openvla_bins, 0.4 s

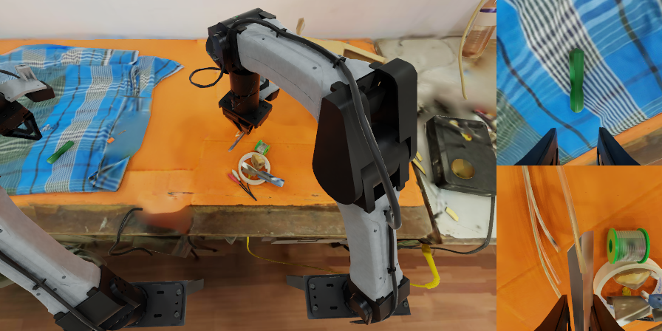R -7 -92 570, 0 44 90, 82 52 -25, 16. L -499 -77 527, -1 42 91, 84 49 -22, 28. Camera 567, 2 -41 -91

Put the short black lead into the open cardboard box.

128 128 127 128 127 128 0 128 128 128 128 128 128 75
